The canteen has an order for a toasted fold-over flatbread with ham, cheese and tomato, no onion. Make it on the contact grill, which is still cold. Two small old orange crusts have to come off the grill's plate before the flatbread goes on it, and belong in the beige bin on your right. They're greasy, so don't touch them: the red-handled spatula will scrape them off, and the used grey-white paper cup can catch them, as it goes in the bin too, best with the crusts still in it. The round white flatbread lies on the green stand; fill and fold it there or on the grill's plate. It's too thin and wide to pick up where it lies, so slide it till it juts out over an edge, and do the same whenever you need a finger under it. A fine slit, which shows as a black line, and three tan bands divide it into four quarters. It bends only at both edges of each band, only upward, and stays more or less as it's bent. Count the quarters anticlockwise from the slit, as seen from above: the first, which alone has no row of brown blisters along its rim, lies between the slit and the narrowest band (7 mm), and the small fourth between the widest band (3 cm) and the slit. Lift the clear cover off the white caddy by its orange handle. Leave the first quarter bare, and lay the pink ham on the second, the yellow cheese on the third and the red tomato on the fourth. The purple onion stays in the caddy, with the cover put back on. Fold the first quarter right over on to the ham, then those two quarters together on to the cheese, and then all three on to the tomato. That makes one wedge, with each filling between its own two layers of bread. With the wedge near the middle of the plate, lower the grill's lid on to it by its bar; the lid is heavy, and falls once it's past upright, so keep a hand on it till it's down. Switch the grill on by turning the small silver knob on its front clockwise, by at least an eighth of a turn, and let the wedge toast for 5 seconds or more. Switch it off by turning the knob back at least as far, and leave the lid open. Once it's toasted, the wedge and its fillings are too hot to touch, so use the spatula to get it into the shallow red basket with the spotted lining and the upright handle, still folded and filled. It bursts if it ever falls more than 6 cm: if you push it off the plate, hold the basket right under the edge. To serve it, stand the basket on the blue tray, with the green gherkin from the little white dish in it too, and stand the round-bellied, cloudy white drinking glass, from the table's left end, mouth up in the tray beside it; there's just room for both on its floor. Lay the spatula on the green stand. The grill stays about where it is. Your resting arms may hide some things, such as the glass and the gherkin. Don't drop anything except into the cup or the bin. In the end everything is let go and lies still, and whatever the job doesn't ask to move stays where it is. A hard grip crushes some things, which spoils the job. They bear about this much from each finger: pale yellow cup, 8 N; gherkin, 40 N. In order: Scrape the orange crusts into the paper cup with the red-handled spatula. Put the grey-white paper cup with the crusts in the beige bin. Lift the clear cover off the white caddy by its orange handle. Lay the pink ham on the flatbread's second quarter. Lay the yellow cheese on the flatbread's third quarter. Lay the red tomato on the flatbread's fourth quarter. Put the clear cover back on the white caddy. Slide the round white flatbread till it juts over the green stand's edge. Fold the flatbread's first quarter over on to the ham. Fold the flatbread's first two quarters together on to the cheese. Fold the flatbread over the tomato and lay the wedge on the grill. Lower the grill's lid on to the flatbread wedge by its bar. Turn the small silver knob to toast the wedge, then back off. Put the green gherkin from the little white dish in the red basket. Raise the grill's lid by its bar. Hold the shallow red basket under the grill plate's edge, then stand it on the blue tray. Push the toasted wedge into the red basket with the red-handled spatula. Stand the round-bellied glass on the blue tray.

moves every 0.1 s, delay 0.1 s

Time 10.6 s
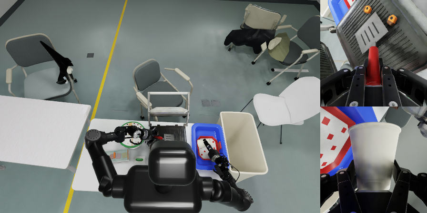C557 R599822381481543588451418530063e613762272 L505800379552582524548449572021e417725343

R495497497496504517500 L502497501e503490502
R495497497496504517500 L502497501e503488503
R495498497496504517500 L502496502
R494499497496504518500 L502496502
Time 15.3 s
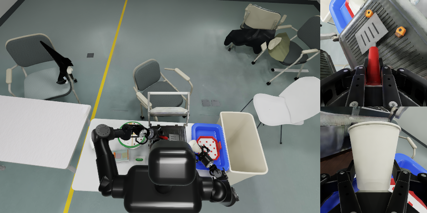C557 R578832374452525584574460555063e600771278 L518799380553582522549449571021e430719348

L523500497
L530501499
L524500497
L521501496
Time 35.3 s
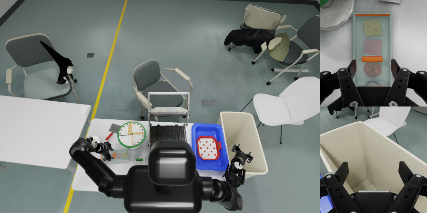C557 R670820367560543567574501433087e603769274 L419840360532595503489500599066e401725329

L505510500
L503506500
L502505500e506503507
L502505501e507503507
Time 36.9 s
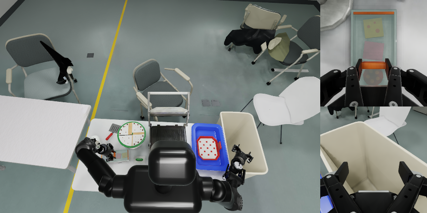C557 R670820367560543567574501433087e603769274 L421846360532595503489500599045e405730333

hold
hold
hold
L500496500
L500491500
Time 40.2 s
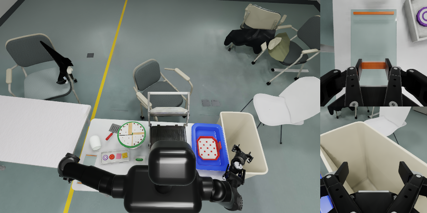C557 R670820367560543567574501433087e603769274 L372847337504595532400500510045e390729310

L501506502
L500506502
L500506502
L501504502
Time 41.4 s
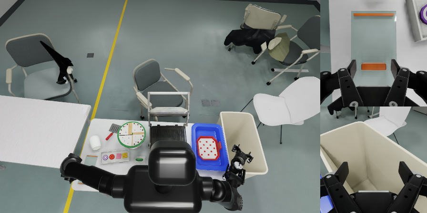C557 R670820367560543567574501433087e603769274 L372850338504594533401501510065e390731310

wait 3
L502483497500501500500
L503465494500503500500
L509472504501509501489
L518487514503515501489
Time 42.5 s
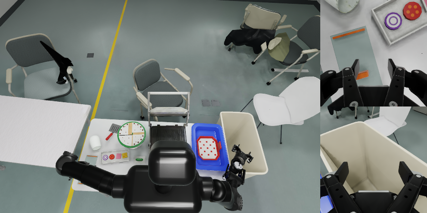C557 R670820367560543567574501433087e603769274 L385842342514594530410499543055e390723311

L528503517501519500500
L528502516501518500500
L528502516500519500500
L528502515500519500500
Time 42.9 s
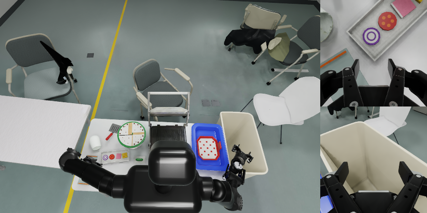C557 R670820367560543567574501433087e603769274 L397843347522594526425499566055e392724316

L527501515501519499500e505504510
L527501514500519499500e505504510
L525501512499518500500
L527500514500519499500
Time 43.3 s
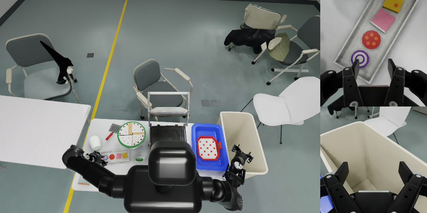C557 R670820367560543567574501433087e603769274 L408844352529594519446500584055e395726321

L526499515501519499500
L524500513500518499500
L516500508500511499500
L513499507500509499500
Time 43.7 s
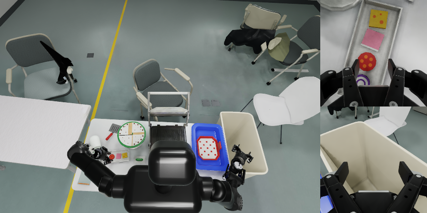C557 R670820367560543567574501433087e603769274 L417843357534593513466500594055e399727326

L513499506499510500500
L513499507500510500500
L510500505500508500500
L506500502499505500500
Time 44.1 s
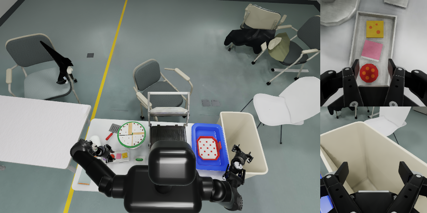C557 R670820367560543567574501433087e603769274 L422843359536593508478500598055e401727329

L505500502499505500500
L505500502500505500500
L505500503500504500500
L505499502500504500500
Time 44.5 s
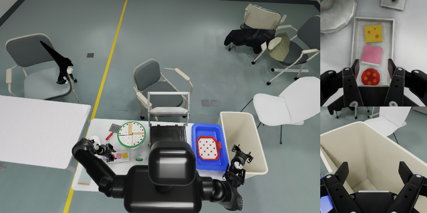C557 R670820367560543567574501433087e603769274 L424843360537593506484500599055e403728331

L505499502500504500500
L505500502499504499500
L503500501
hold
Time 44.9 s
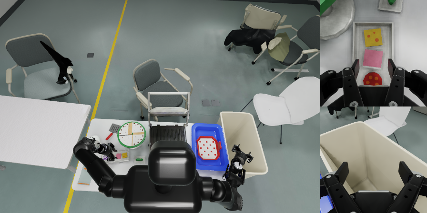C557 R670820367560543567574501433087e603769274 L425842361538593504488501599055e404728332

hold
hold
L503508499
L505514500
L506515500
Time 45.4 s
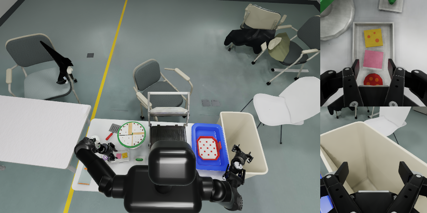C557 R670820367560543567574501433087e603769274 L426845360538593503489501599055e405730332

L503509500
L503507501
L502508502
L503508502
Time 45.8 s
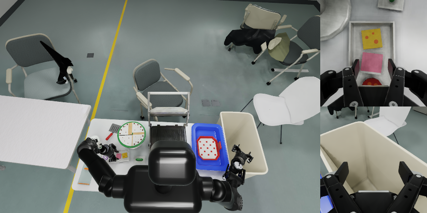C557 R670820367560543567574501433087e603769274 L428848360538593503489502599055e406734333

L502507501
L502506502
L502505502
L502505502
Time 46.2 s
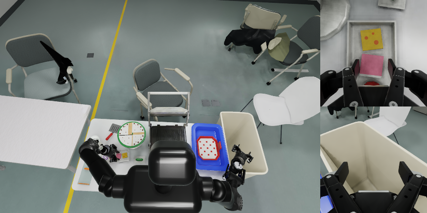C557 R670820367560543567574501433087e603769274 L429851360538593502489502599055e407736334

L501504502
L500503501501500501460
L500501501501500501460e504499504
L500500500500500500460
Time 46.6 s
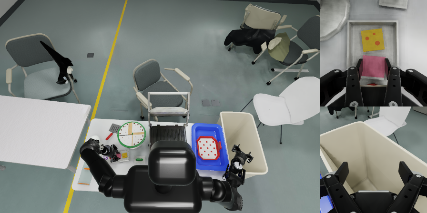C557 R670820367560543567574501433087e603769274 L429852361537593503489501599042e408737334

L501501500500500500460
L501501500500500500460
hold
hold
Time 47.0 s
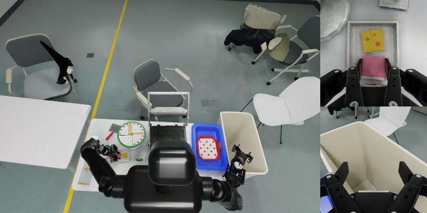C557 R670820367560543567574501433087e603769274 L429852361537593503489501599042e408735334

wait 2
L496483497
L493465494
L483452493
L476450488
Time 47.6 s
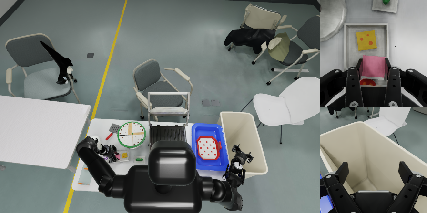C557 R670820367560543567574501433087e603769274 L426841356537593501490503599042e404725331

L480446492
L490441498
L508445512503497499490
L520452522503495499490
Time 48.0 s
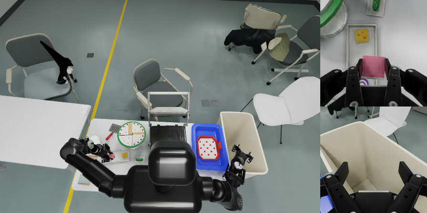C557 R670820367560543567574501433087e603769274 L422821353536593502488502599042e397710323

L529473525502495499490
L531492525502495499490
L532501521501495499490
L521502512e513497519
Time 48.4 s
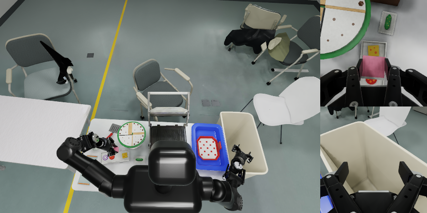C557 R670820367560543567574501433087e603769274 L434814362536593507479501598042e399705323

L520500513500498500490e515496519
L526496522501497500490
L531495525501496500490
L519498516
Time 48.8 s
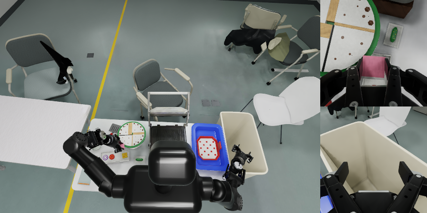C557 R670820367560543567574501433087e603769274 L444814369536593509474501596042e405704330

L519499515500498500490
L524498521500495500490
L530497523501496500490
L519499515
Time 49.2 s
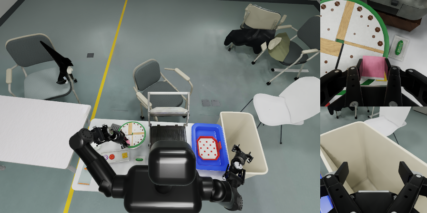C557 R670820367560543567574501433087e603769274 L453813376535593511469501595042e410705335

L519498515500497500490
L521496518500495500490
L523495518501497500490
L516497514
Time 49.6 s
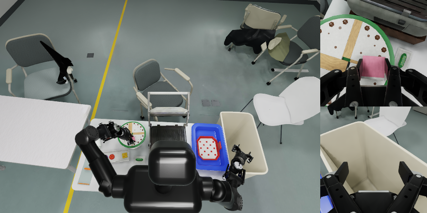C557 R670820367560543567574501433087e603769274 L462812381535593512464502593042e415706339

L513502511501498500490
L510506508
L507507506
L504504505
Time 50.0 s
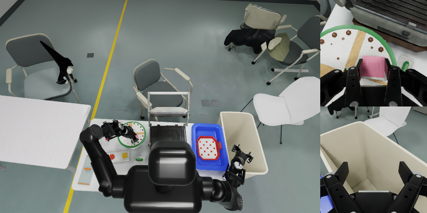C557 R670820367560543567574501433087e603769274 L466813385535593513463501593042e419708342

L502504503
L500505502
L500506502
L500506502
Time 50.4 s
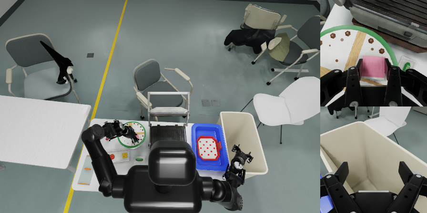C557 R670820367560543567574501433087e603769274 L466815385534593513463501593042e420709343

L500505502
L500505502
L500503502
L500501502501499500514
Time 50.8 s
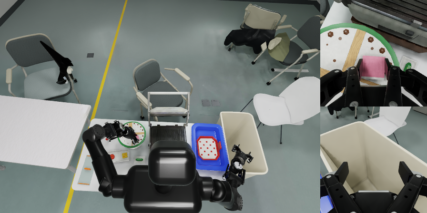C557 R670820367560543567574501433087e603769274 L466817384534593512463501593042e420711343

L500500503501499500513
L501500501500500499511
hold
hold
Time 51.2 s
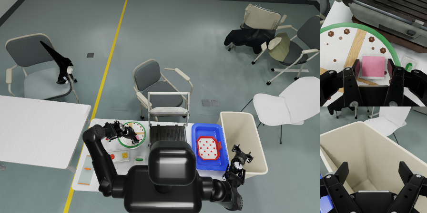C557 R670820367560543567574501433087e603769274 L466817385535593513463501593054e420711343

hold
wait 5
L492488493
L485476485500501500500
L478481480501503499500
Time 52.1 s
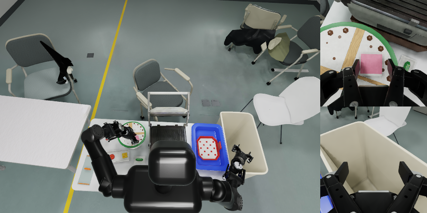C557 R670820367560543567574501433087e603769274 L464813382535593512464502593054e417708341

L476492477501505498500
L475498475500504498500
L476498476501504498500
L475498475501505498500
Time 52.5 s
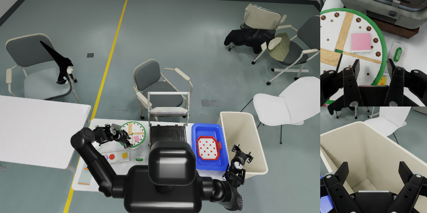C557 R670820367560543567574501433087e603769274 L453812372538592510471501596054e408704333

L476498475501504498500
L476498476501504498500
L476498475501505498500
L476498476501504498500
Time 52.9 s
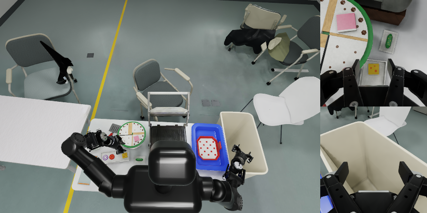C557 R670820367560543567574501433087e603769274 L443812361541591508480501598054e401703325

L477505477500504497500
L477512478500505498500
L477515480500504499500
L489522494
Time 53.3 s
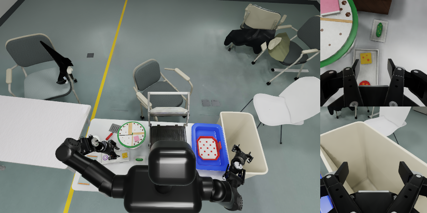C557 R670820367560543567574501433087e603769274 L434815353545589505487501599054e398706322

L497531506498500501500
L502535508
L504536508
L504533507500501500500
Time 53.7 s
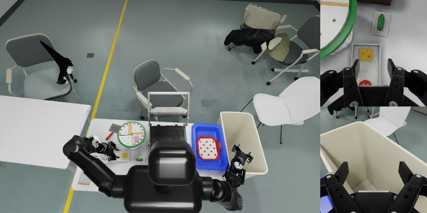C557 R670820367560543567574501433087e603769274 L433827357544590504487502599054e401714328

L505528506
L504523505
L503513503
L503510503
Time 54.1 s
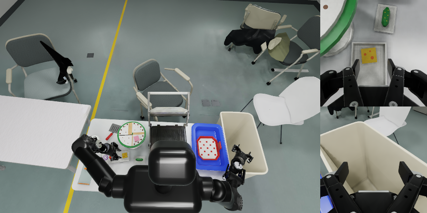C557 R670820367560543567574501433087e603769274 L435836358544590503488502599054e405722333

L503510506501500499500
L504510505
L503509502
L503507502
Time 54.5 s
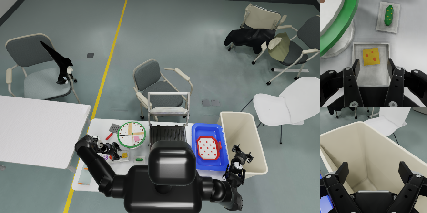C557 R670820367560543567574501433087e603769274 L436840361545589504488502599054e406726335

L503506502
L503505502
L503505502501501500500
L502505502
